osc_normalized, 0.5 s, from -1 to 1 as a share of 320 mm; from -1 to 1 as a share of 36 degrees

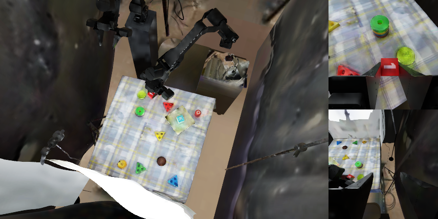R 351 -251 279, 76 1 -65, 1 -100 -1, 54. L 425 -32 34, 51 -24 -82, -42 -91 0, 25. Camera 853 177 1327, -28 -9 -96, -32 95 0

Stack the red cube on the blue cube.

[0.000, 0.000, 0.000, 0.000, 0.000, 0.000, -0.26, 0.001, 0.003, 0.029, 0.001, 0.000, 0.004, 1.00]
